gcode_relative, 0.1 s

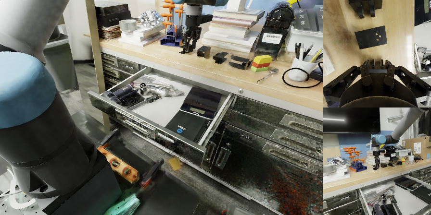R 763 121 35, 0 -1 -100, -99 13 0, 52. Camera -11 -295 339, 60 48 -64, 62 -79 -1

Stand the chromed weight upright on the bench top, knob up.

G91 G1 X0.2 Y0.1 Z2.1 A0.0 B0.0 C0.0 S52.2
